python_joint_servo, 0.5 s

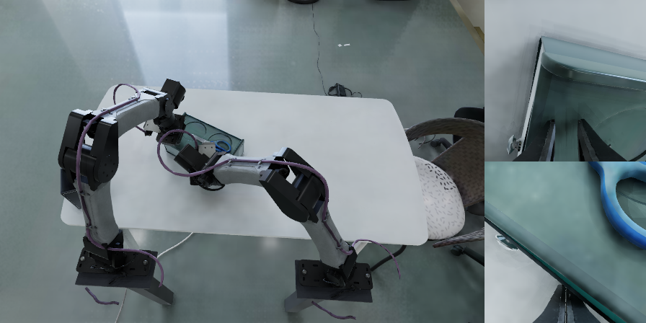R joints 60 126 85 -25 21 48, 299 89 42, 50 16 -85, 16 -98 -9, 0. L joints -17 114 83 -49 0 -95, 397 192 84, 18 -6 -98, 96 -19 19, 16. Camera -171 -38 918, 51 1 -86, 5 -100 2
right.servo_j([1.045, 2.191, 1.484, -0.433, 0.364, 0.830])
right.gripper.move(0.000)
left.servo_j([-0.292, 1.983, 1.456, -0.849, -0.001, -1.664])
left.gripper.move(0.016)

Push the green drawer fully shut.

right.servo_j([1.172, 2.124, 1.587, -0.687, 0.449, 1.002])
right.gripper.move(0.040)
left.servo_j([-0.243, 1.825, 1.509, -1.020, 0.067, -1.596])
left.gripper.move(0.040)
